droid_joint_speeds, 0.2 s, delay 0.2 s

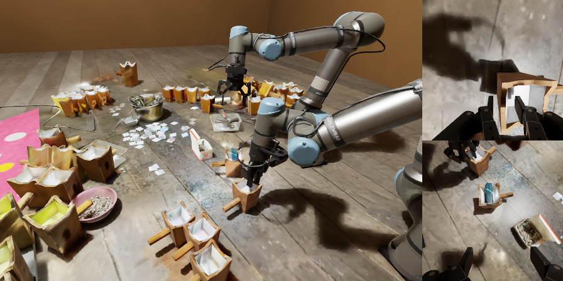R joints -101 -74 -116 -77 107 -82, 369 -409 278, 15 29 -95, 94 -33 5, 87. L joints -121 -101 -116 -48 94 -146, 384 -80 100, 11 5 -99, 90 42 12, 38. Camera 686 498 681, -20 -82 -53, -97 23 0

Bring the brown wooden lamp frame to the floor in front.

[0.00, 0.00, 0.00, 0.00, 0.00, 0.00, 0.00, 0.14, 0.44, 0.03, -0.48, -0.01, 0.14, 0.11]
